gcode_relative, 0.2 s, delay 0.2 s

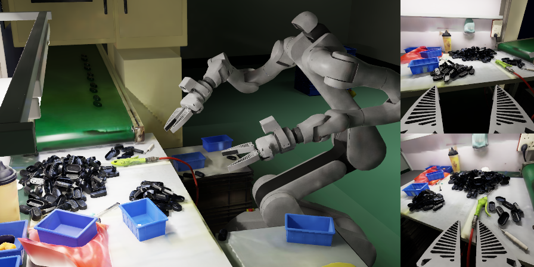R 531 -28 126, 65 50 -57, 54 -84 -12, 35. L 349 260 101, 94 0 -33, 0 -100 0, 119. Camera 603 1720 740, -10 -93 -34, -99 11 0

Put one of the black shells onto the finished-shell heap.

T1 G91 G1 X1.4 Y37.8 Z-7.0 A1.3 B6.8 C-2.6 S36.8
